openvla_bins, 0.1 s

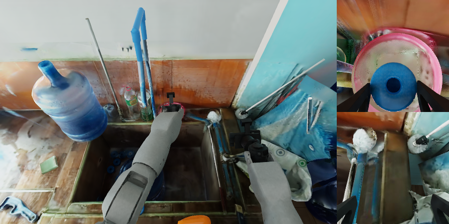R 360 108 828, 10 -25 96, 99 -11 -13, 89. L 14 -6 987, -5 -4 100, 100 -8 5, 56. Base. Camera 897, -2 -61 -79

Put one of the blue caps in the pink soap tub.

128 128 128 128 128 128 252 128 129 128 127 128 128 143 128 128 128
